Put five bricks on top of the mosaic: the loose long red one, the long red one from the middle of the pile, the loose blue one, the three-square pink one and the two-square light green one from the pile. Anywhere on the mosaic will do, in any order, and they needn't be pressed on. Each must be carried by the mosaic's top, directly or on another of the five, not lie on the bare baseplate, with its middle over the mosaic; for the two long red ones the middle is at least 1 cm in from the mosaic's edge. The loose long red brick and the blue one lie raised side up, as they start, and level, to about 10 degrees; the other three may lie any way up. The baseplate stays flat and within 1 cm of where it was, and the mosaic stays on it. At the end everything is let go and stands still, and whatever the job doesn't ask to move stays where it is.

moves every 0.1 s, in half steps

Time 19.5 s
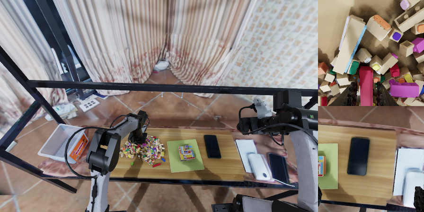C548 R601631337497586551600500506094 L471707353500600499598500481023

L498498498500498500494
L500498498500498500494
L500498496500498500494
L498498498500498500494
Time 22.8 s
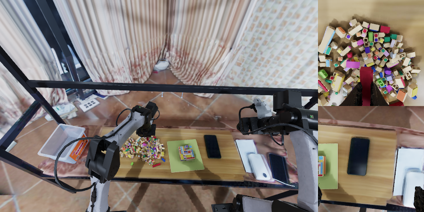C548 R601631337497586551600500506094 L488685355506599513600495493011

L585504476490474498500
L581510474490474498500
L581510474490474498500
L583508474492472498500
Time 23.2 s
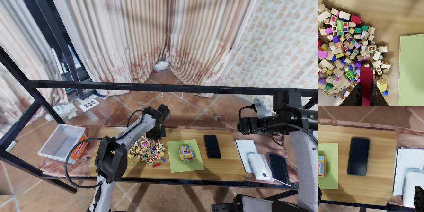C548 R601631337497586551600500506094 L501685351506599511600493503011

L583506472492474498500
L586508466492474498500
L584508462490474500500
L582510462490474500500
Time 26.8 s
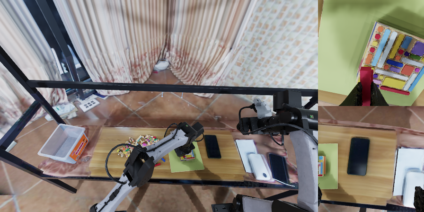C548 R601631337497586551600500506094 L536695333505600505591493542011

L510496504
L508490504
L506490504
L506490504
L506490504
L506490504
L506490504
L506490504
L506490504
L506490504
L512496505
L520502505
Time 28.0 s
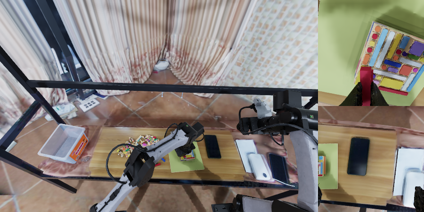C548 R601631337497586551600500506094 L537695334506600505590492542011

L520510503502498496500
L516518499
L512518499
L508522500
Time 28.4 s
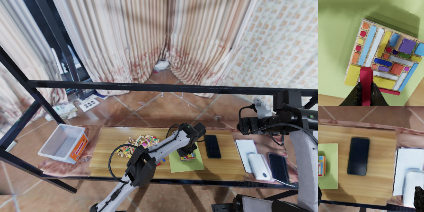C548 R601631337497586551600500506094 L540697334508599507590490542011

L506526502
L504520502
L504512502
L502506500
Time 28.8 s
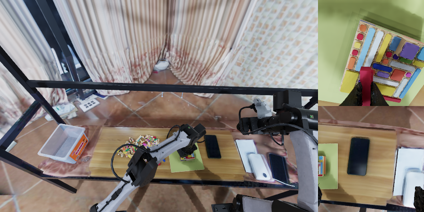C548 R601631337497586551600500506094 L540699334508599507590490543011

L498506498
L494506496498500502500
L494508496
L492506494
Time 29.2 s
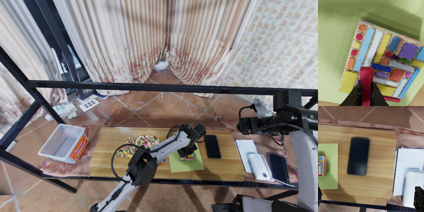C548 R601631337497586551600500506094 L541699334508599507590490543011

L494506496
L494506496
L494506496
L494506496
L494506496
L494506496
L494506496
L494506496
L494506496
L494506496
L494506496
L496512498
L500516500
L500516500498500504517
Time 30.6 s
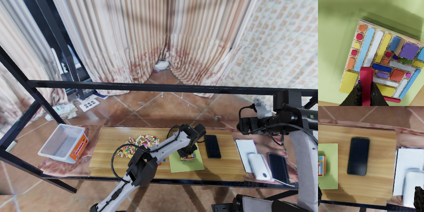C548 R601631337497586551600500506094 L541700334507600506590491543013

L500514500498500502517
L500506502500500502511
L502496502
L502496502
L502496502
L500476500504500496500
L498454500506500494500
L500434502508500490500
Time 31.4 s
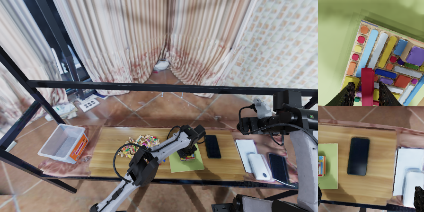C548 R601631337497586551600500506094 L540701334506600505590492543027

L504412502513500487500
L502406504513502485500
L498410504513502487500
L469430513508508492508
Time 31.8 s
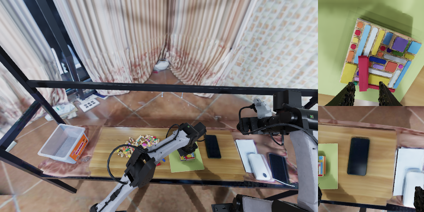C548 R601631337497586551600500506094 L541695334510599508590487542027

L439450523506514500508
L439460523504516502500
L426458539506518502500
L420454542506520502500
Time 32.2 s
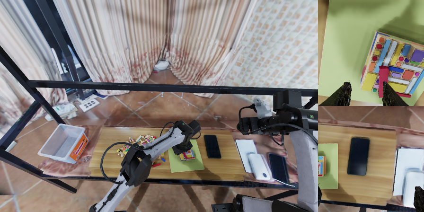C548 R601631337497586551600500506094 L534694336507600506592491538034

L410454536506524502500
L406454536506526502500
L404456532504528502500
L413458530506528502500
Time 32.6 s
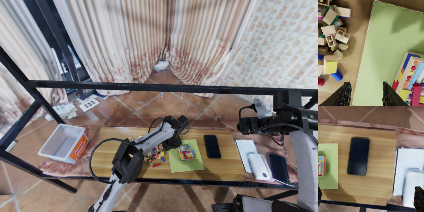C548 R601631337497586551600500506094 L518694341503600503596496529034

L411464524504530502500
L407468520502530502500
L413468520504528500500
L411470518504528500500
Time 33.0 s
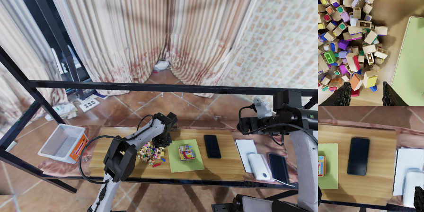C548 R601631337497586551600500506094 L504694343499600499598501519034

L409470514502530500500
L417470512502530500500
L417474522504530498500
L421478528504532498500
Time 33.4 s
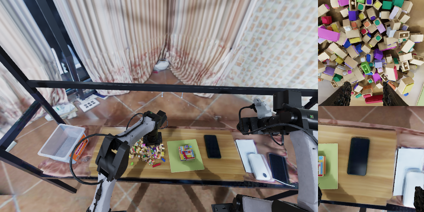C548 R601631337497586551600500506094 L493695344498600496599503510034

L435476527506528496500
L447484528508528496500
L459492522508526496500
L467494520508526496500
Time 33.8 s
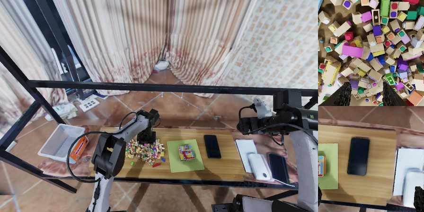C548 R601631337497586551600500506094 L484697347498600495600502498034

L469492523508522496500
L475494519508518496500
L479496515508514496500
L483500511506514498500
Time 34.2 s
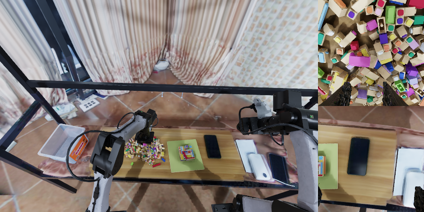C548 R601631337497586551600500506094 L482700349499600496600501491034

L485500511506512498500
L485498513506510498500
L483500511504508498500
L484500509504506500500
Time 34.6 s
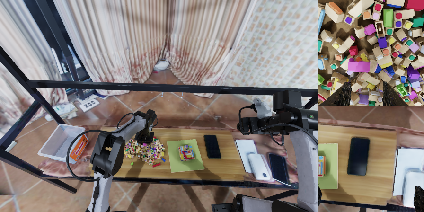C548 R601631337497586551600500506094 L481700350499600498599500487034

L486500507
L486498505
L486498503
L486498503
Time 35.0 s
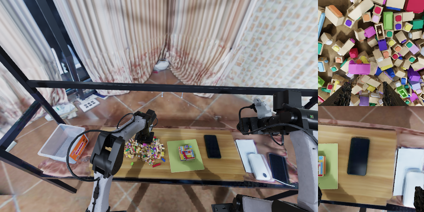C548 R601631337497586551600500506094 L482701350500600498599500486034

L486496503
L486496503
L486496503
L486496503
L486496503
L486496503
L486496503
L490496504
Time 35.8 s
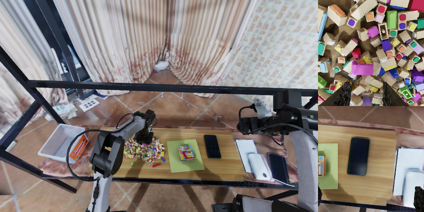C548 R601631337497586551600500506094 L480701350500600498599500485034

L494494502
L498494502
L498492502
L498492502
L498492502
L498492502
L498492502
L498492502
L498492502
L498492502
L496498504
L492506508504502498500
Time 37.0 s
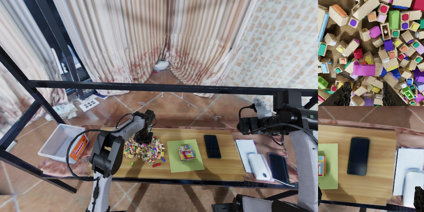C548 R601631337497586551600500506094 L480702350500600498599500485034

L492512510
L496512510
L500508510
L504512508
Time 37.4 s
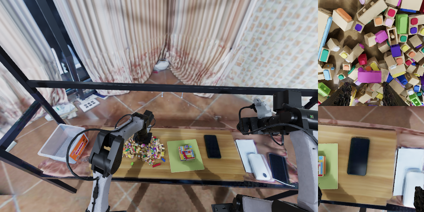C548 R601631337497586551600500506094 L479704351500600499599500484034

L502516506
L502514506
L502512504
L500510502
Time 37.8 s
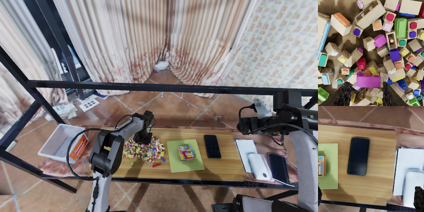C548 R601631337497586551600500506094 L479705352501600500599499484034

L500510500
L502510498496502502500
L502510498
L500510498
L500510498
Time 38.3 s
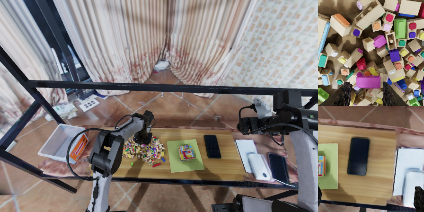C548 R601631337497586551600500506094 L479705352501600500599499484034

L500510498
L502510498
L502510498
L500510498
L500508498
L502508498
L502508498
L502508498
L502508498
L500508498
L502506500
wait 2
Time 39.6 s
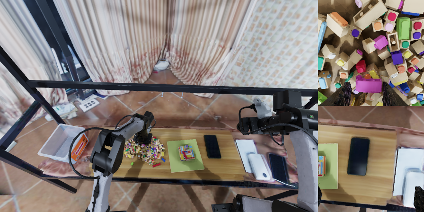C548 R601631337497586551600500506094 L479706352500600499599500483034

L502496502
L502496500
hold
hold
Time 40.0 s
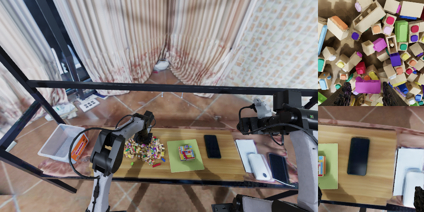C548 R601631337497586551600500506094 L479706352500600500599500483034

hold
L500500496
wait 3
L500500496500500500495
L500500498500500500495
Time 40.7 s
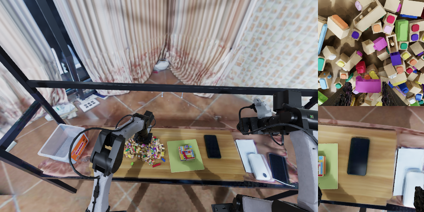C548 R601631337497586551600500506094 L479706352500600499599500483033

L500500498500500500494
L500500498500500500494
L500500498500500500494
L500500498500500500494
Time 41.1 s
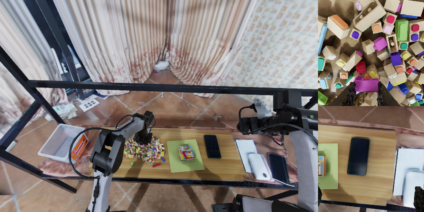C548 R601631337497586551600500506094 L479706352500600499599500483024

L500500498500500500494
L500500498500500500494
L500500498500500500495
L498500498500500500495
L498500498500500500507
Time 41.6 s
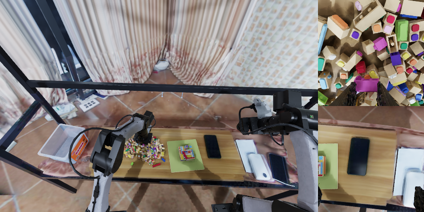C548 R601631337497586551600500506094 L479706352500600499599500483023

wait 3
L500484500504500498500
L502470504508500496500
L504446508514500495500
L505422512520500493500
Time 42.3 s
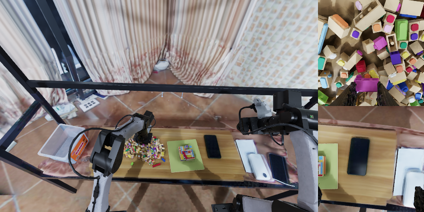C548 R601631337497586551600500506094 L479705352501600500599499483023

L507406514520498491500
L507402514518498493500
L531414511512494493500
L559420513512488493500
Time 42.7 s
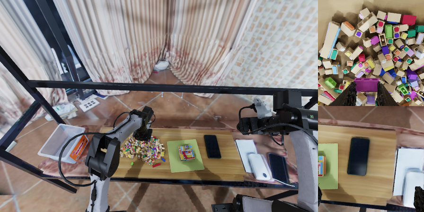C548 R601631337497586551600500506094 L481694354504600507599498484023

L558436509510488492500
L570452499506486492500
L572466493502482494500
L574470497500480494500
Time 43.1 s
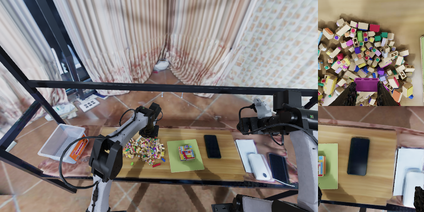C548 R601631337497586551600500506094 L492686355507599512599495487023

L586484492500480494500
L587496486498478494500
L579502486498478494500
L583500486498478492500
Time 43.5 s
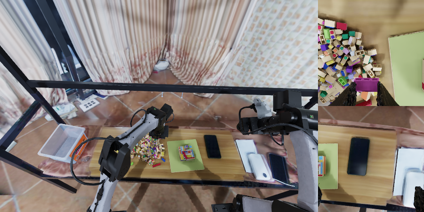C548 R601631337497586551600500506094 L505685352508599512599492493023

L585498486498476492500
L585498484500476492500
L589502478498478492500
L587506474498478492500
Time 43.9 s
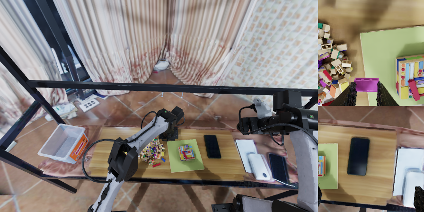C548 R601631337497586551600500506094 L519685349511599513599489500023

L583506480498478492500
L557506487498480494500
L547510490498482494500
L536514492498482494500
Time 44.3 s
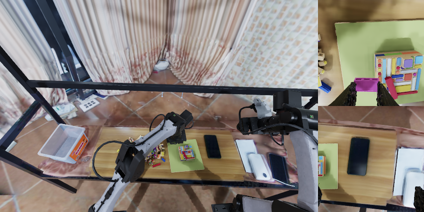C548 R601631337497586551600500506094 L528687346512598512599487507023

L540518494498482494500
L544518494500486494500
L542514496502488492500
L534512500502488492500
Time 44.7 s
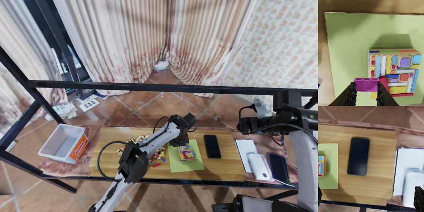C548 R601631337497586551600500506094 L531690344511599511599487511023

L530512505502488492500
L528516509502488492500
L528522509502490492500
L528518509502492492500
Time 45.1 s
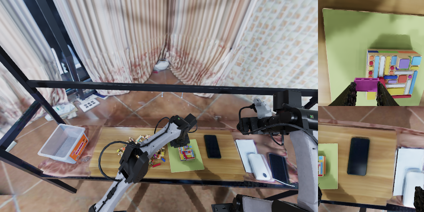C548 R601631337497586551600500506094 L532691343511599511598487515023

L528518507504494494500
L526518505502494494500
L524518505502496494500
L522514507502496494500
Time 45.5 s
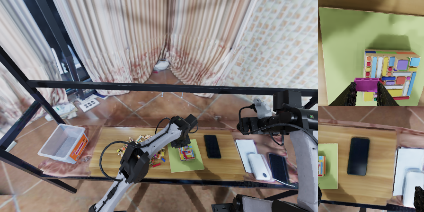C548 R601631337497586551600500506094 L533691343512599511598486516023

L520512507502496494500
L520514507502496494500
L520514507502496494500
L520514507502498496500
L518514505
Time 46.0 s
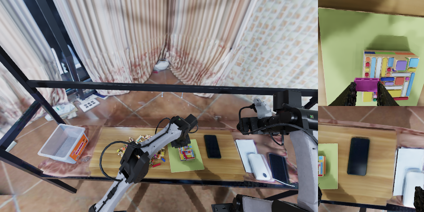C548 R601631337497586551600500506094 L533691344512599511598486517023

L518512505
L518508505502498494500
L518508505504498494500
L518508505504498494500
L518508505502498494500
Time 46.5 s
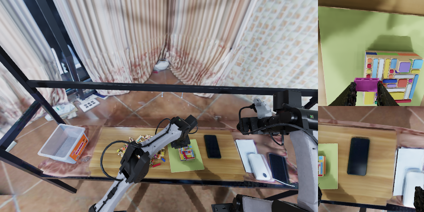C548 R601631337497586551600500506094 L533693343511599511598487517023

L520500507504498494500
L520500507504498494500
L520500507504498494500
L520500507504498494500
L528508509504498492500
L533516512506498490500
L539524514506498490500
L539530514506498490500
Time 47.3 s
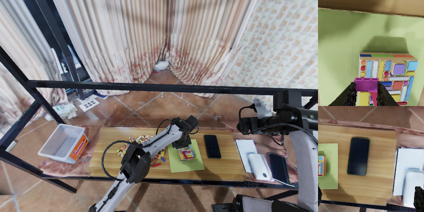C548 R601631337497586551600500506094 L535694344513598512597485516023

L532528509504496492500
L526528509504496492500
L522526509504496494500
L518528509502498494500
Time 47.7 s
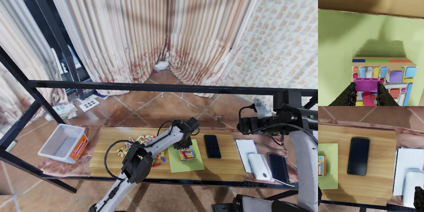C548 R601631337497586551600500506094 L537697345515598513597483517023

L518520509502498494500
L514518505
L506518500500498498500
L500516498498498502500
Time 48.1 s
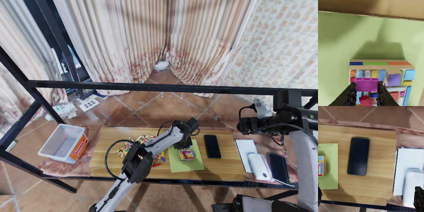C548 R601631337497586551600500506094 L537698345515598514597483517023

L494514498
L494510498498498502500
L494510498
L498506500
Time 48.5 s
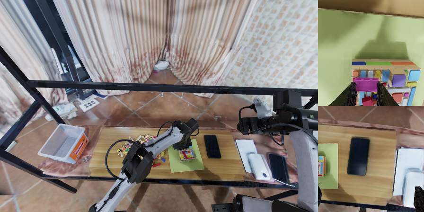C548 R601631337497586551600500506094 L537699345514598513597483517023

L498504502
L500504502
L500504502
L500504502
L500504502
L500504502
L500504502
L500504502
L500504502
L500504502
L500504502
L500506502
L500506502
L498508500500498500514
L498508500500498500508
L498506500
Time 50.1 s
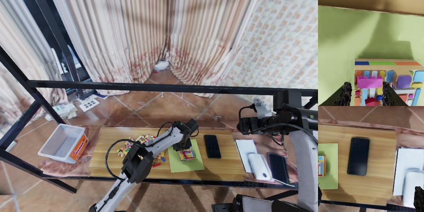C548 R601631337497586551600500506094 L536700344513598512597485517033

L502500504
L504498506
L504496506
L504496506
R494506508498498500460 L506480506504498496500
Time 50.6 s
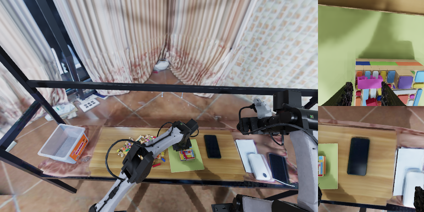C548 R601631337497586551600500506085 L536701344513598512597485517031

R487512515496496502460 L506464508506498492500
R469528531492494504460 L508442510510498490500
R450540544488490503460 L509420512513498487500
R456536540492494504467 L510416510513498485500
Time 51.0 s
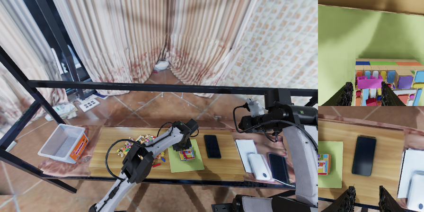C548 R595635341492588546599502512020 L536700344513598512597485517031

R456540540492496504486 L509404514515498485500
R454542540492498504500 L507396514515498485500
R456538536492498502500 L505406512513498487500
R452544538490498502500 L475412519512498491500
